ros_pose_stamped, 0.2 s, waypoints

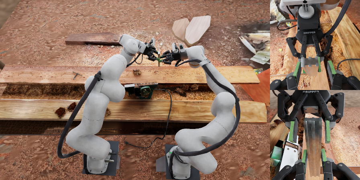R 719 -135 256, -4 93 -35, 100 5 1, 29. L 712 -119 297, -1 -87 -49, -100 1 0, 56. Camera -125 41 1246, 48 1 -88, 6 -100 1
right_pose: {position: {x: 0.7194, y: -0.1352, z: 0.2555}, orientation: {x: -0.567, y: -0.596, z: -0.394, w: 0.410}}
right_gripper: {position: 0.0286}
left_pose: {position: {x: 0.7123, y: -0.1186, z: 0.2969}, orientation: {x: 0.610, y: -0.612, z: 0.354, w: 0.358}}
left_gripper: {position: 0.0556}

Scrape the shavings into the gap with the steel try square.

right_pose: {position: {x: 0.7198, y: -0.1356, z: 0.2551}, orientation: {x: -0.567, y: -0.596, z: -0.394, w: 0.410}}
right_gripper: {position: 0.0000}
left_pose: {position: {x: 0.7189, y: -0.1238, z: 0.2938}, orientation: {x: 0.614, y: -0.610, z: 0.357, w: 0.350}}
left_gripper: {position: 0.0520}
